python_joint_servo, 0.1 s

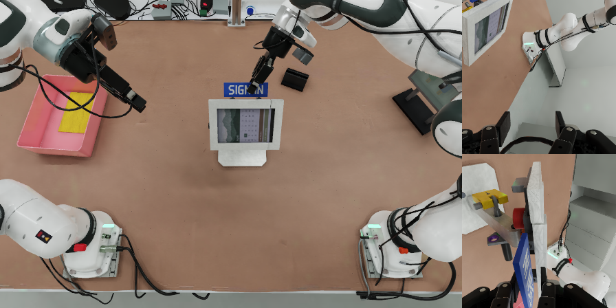R joints 37 18 -4 -94 49 94 124, 379 -28 340, -58 49 -65, -74 1 67, 28. L joints -33 -35 15 -138 -52 87 24, 229 236 490, -47 -76 -45, -35 -31 89, 59. Camera -96 30 1036, 36 0 -93, 0 -100 0
right.servo_j([0.645, 0.320, -0.061, -1.640, 0.852, 1.632, 2.166])
right.gripper.move(0.028)
left.servo_j([-0.573, -0.612, 0.260, -2.409, -0.902, 1.522, 0.423])
left.gripper.move(0.059)

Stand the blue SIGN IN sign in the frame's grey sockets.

right.servo_j([0.642, 0.325, -0.063, -1.626, 0.852, 1.627, 2.170])
left.gripper.move(0.058)
